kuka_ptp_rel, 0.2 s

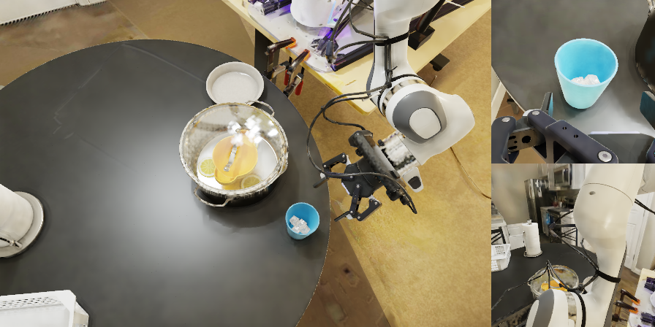R joints 43 39 19 -113 -91 118 -34, 438 446 92, 79 -22 -58, -26 -97 2, 89. Camera 768 547 904, -29 -33 -90, -74 67 0

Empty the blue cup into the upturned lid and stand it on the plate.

PTP_REL {A1 -0.15, A2 2.17, A3 -1.39, A4 1.89, A5 -1.37, A6 1.13, A7 0.20}
GRIP(88.2)
